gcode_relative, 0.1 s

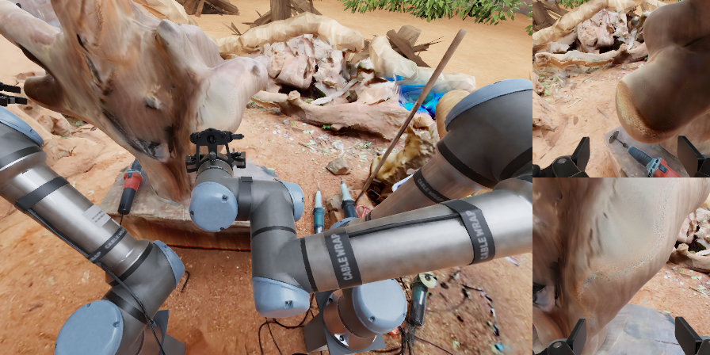R 387 56 453, 90 3 -43, 4 -100 0, 88. L 688 685 463, 53 -68 -50, -79 -61 -1, 88. Camera -100 6 891, 66 -13 -74, -12 -99 6

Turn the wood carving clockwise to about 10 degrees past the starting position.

T2 G91 G1 X-0.5 Y0.2 Z0.7 A0.0 B0.0 C0.0 S87.5
